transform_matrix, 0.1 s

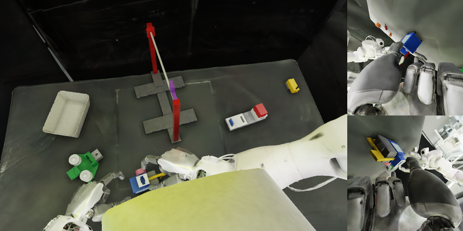R 301 82 90, -13 70 -70, -98 -20 -1, 52, tips -55 -65 201, -52 -127 200, -27 -77 97, -7 -79 92, 11 -86 82. L 283 173 61, 15 -69 -71, 98 21 0, 55, tips -55 61 198, -54 127 198, -27 78 98, -5 80 94, 13 86 84. Camera 171 32 800, 41 -7 -91, -17 -99 0
right matrix: 0.142 -0.981 -0.134 0.301 -0.690 -0.195 0.697 0.082 -0.709 -0.006 -0.705 0.090; gripper: 0.052; thumb: -0.055 -0.065 0.201; index: -0.052 -0.127 0.200; middle: -0.027 -0.077 0.097; ring: -0.007 -0.079 0.092; little: 0.011 -0.086 0.082
left matrix: -0.144 0.979 0.146 0.283 0.692 0.205 -0.692 0.173 -0.707 0.002 -0.707 0.061; gripper: 0.055; thumb: -0.055 0.061 0.198; index: -0.054 0.127 0.198; middle: -0.027 0.078 0.098; ring: -0.005 0.080 0.094; little: 0.013 0.086 0.084

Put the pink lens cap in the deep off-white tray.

right matrix: 0.142 -0.981 -0.135 0.299 -0.689 -0.195 0.698 0.088 -0.711 -0.006 -0.703 0.085; gripper: 0.054; thumb: -0.055 -0.066 0.201; index: -0.051 -0.126 0.200
left matrix: -0.145 0.979 0.146 0.283 0.692 0.206 -0.692 0.173 -0.707 0.001 -0.707 0.061; gripper: 0.058; ring: -0.005 0.079 0.094
